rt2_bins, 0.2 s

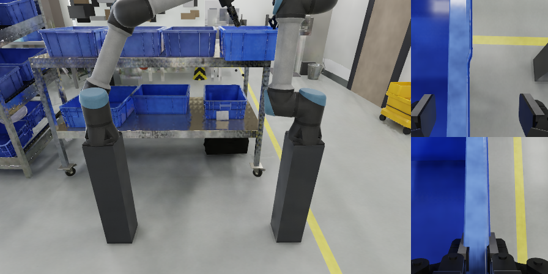R 677 -465 660, 61 0 -79, 0 -100 0, 10. L 410 -183 704, 0 -47 -88, -100 0 0, 60. Camera -1045 -3 758, 89 -1 -45, -1 -100 0

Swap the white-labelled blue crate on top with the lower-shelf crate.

0 137 128 128 128 128 128 255 126 131 131 128 128 128 76
